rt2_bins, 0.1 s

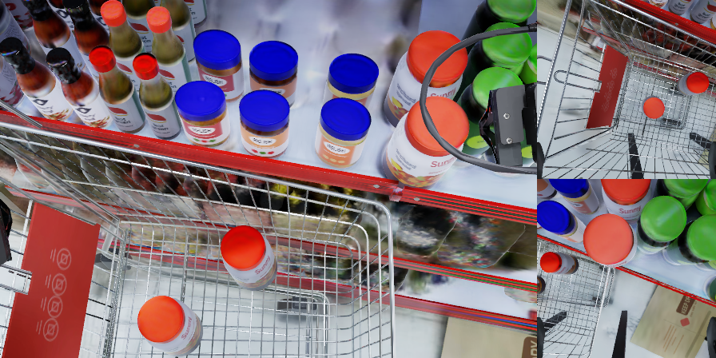R 276 -275 295, 46 2 -89, -2 -100 -3, 98. L 274 276 292, 44 -2 -90, 1 -100 2, 98. Camera 58 26 802, 38 -7 -92, -19 -98 0

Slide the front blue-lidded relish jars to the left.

0 130 129 127 126 124 125 0 128 128 128 128 128 128 0
